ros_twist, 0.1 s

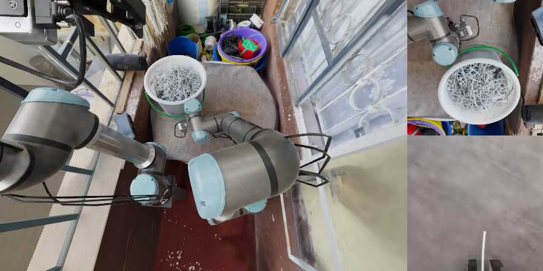R 348 47 19, 0 0 -100, 92 39 0, 14. L 258 142 714, 47 2 -88, -1 100 2, 88. Camera -21 -46 907, 38 5 -93, 7 -100 -3

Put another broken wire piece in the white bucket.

right_twist: {linear: {x: 0.000, y: 0.001, z: -0.007}, angular: {x: 0.00, y: 0.00, z: 0.00}}
right_gripper: {position: 0.014}
left_twist: {linear: {x: 0.000, y: 0.000, z: 0.000}, angular: {x: 0.00, y: 0.00, z: 0.00}}
left_gripper: {position: 0.088}
